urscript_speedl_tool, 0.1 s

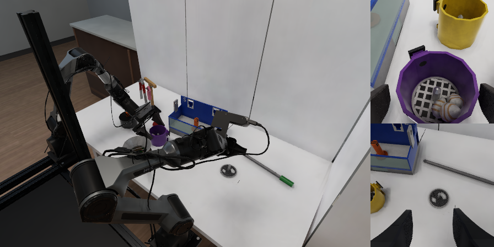R 116 515 536, 30 67 68, 92 0 -40, 44. L -132 708 822, 72 58 -39, -47 -2 -88, 97. Camera 764, 0 63 78, 100 0 0

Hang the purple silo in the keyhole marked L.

speedl(in_tool([0.000, 0.000, 0.000, 0.00, 0.00, 0.00]), a=5) # right
rq_move(142) # right
speedl(in_tool([-0.001, -0.003, -0.005, 0.00, 0.00, 0.00]), a=5) # left
rq_move(5) # left
